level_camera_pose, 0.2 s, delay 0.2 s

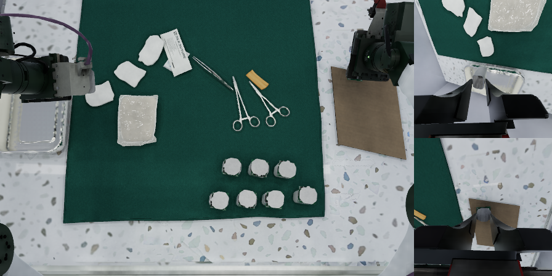R 339 787 356, 4 87 48, 100 1 -9, 34. L -333 701 295, 28 90 33, 4 33 -94, 31. Camera 843, -2 97 24, 100 2 0
R585697339504587548600501491034 L417675324528590533504533406031

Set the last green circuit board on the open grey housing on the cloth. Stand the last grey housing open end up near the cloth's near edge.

R585697339504587548600501491023 L447678309529592528500529404015
